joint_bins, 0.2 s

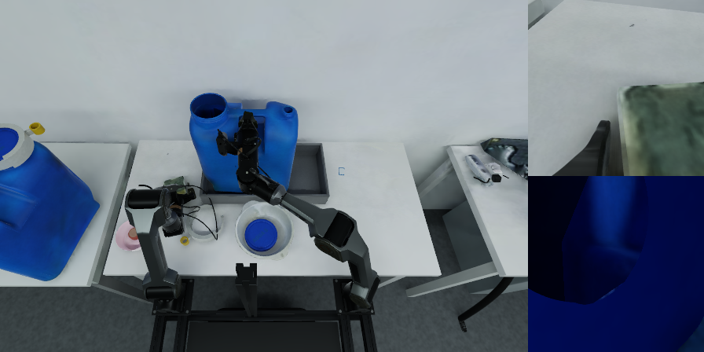R joints 56 117 -110 -92 54 1, 454 56 366, 100 2 -2, 2 0 100, 16. L joints 2 119 -24 -11 -65 -2, 390 356 10, 89 23 -41, 25 -97 0, 99. Camera -129 21 996, 51 -2 -86, 0 -100 2

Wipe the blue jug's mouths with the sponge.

128 128 128 128 128 128 2 128 128 128 128 129 128 249
